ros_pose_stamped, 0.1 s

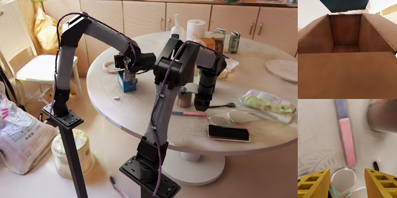R 391 -212 73, 15 17 -97, 87 44 21, 44. L 365 206 165, 54 80 -27, -83 56 2, 72. Camera -427 -637 730, 61 54 -57, 66 -75 0
right_pose: {position: {x: 0.3908, y: -0.2116, z: 0.0727}, orientation: {x: 0.518, y: 0.848, z: 0.113, w: 0.019}}
right_gripper: {position: 0.0439}
left_pose: {position: {x: 0.3652, y: 0.2062, z: 0.1651}, orientation: {x: -0.366, y: 0.706, z: 0.292, w: 0.531}}
left_gripper: {position: 0.0721}

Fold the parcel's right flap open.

right_pose: {position: {x: 0.3908, y: -0.2116, z: 0.0728}, orientation: {x: 0.518, y: 0.848, z: 0.112, w: 0.018}}
right_gripper: {position: 0.0428}
left_pose: {position: {x: 0.3623, y: 0.2061, z: 0.1736}, orientation: {x: -0.364, y: 0.700, z: 0.289, w: 0.542}}
left_gripper: {position: 0.0562}
